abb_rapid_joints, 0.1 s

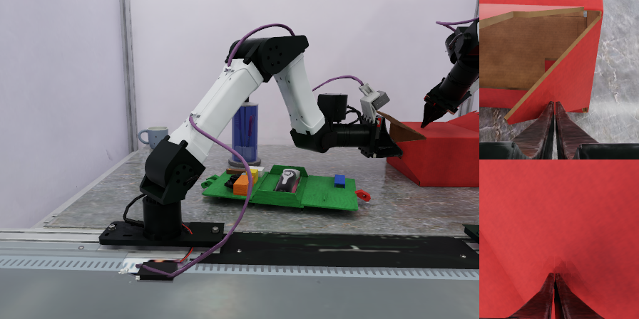R joints -5 92 67 -23 -4 45, 418 -302 142, 66 3 -75, -56 -66 -51, 0. L joints -47 136 77 57 37 2, 331 -201 86, 10 -100 -2, -100 -10 -2, 0. Camera -551 157 300, 96 4 -26, 4 -100 0
T_ROB_R: MoveAbsJ [-5.2,92.3,66.6,-23.5,-4.4,45.1], vmax, fine, tool0;
T_ROB_R: g_MoveTo 0.0;
T_ROB_L: MoveAbsJ [-47.2,136.0,77.2,57.3,37.1,2.3], vmax, fine, tool0;
T_ROB_L: g_MoveTo 0.0;

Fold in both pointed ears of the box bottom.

T_ROB_R: MoveAbsJ [-5.3,94.1,65.6,-24.6,-3.1,44.0], vmax, fine, tool0;
T_ROB_L: MoveAbsJ [-48.7,137.0,77.9,57.1,29.7,1.5], vmax, fine, tool0;
